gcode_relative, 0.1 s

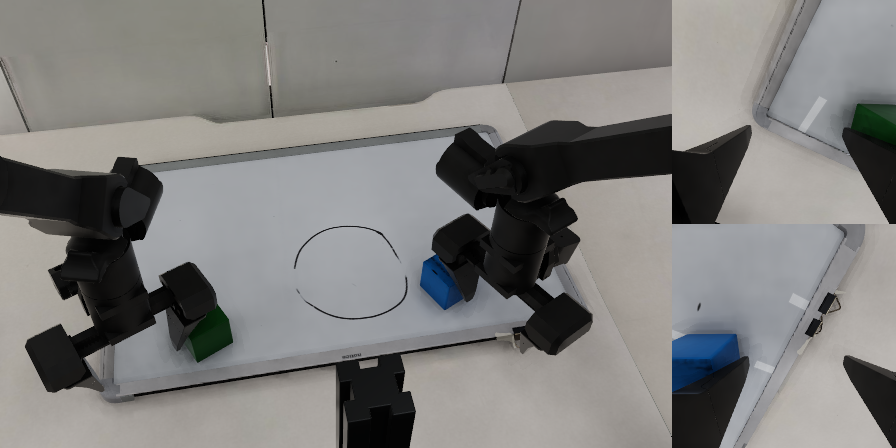R 263 -180 32, -3 -1 -100, -89 -45 3, 86. L 274 227 30, -4 2 -100, 45 -89 -4, 86. Camera -163 79 709, 66 -11 -74, -16 -99 0

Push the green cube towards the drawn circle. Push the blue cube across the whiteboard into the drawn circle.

T1 G91 G1 X4.2 Y-1.0 Z-0.7 A0.1 B0.0 C1.9 S86.0
T2 G91 G1 X2.7 Y-5.2 Z-0.3
